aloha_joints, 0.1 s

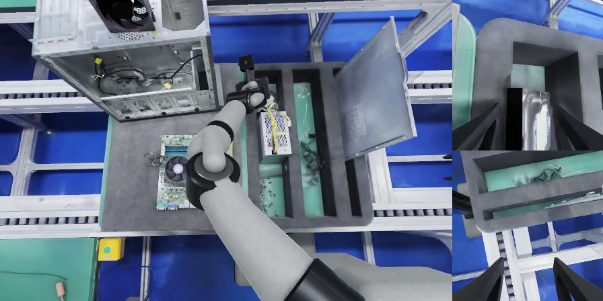R joints -99 107 -91 -137 31 22 -66, 290 -223 252, 7 41 -91, 98 -17 0, 46. L joints -63 33 -85 -64 116 10 5, 618 167 29, 61 -30 -74, 0 -93 37, 49. Torso joints 672. Base. Camera 211 272 770, 23 1 -97, -1 -100 -1
[-1.104, 0.583, -1.486, -1.123, 2.029, 0.172, 0.088, 0.54, -1.723, 1.871, -1.591, -2.382, 0.537, 0.382, -1.160, 0.51, 0.672, 0.000, 0.000, 0.000]

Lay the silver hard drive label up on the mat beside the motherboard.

[-1.091, 0.566, -1.480, -1.099, 2.021, 0.172, 0.085, 0.55, -1.723, 1.871, -1.591, -2.382, 0.537, 0.382, -1.160, 0.51, 0.672, 0.000, 0.000, 0.000]
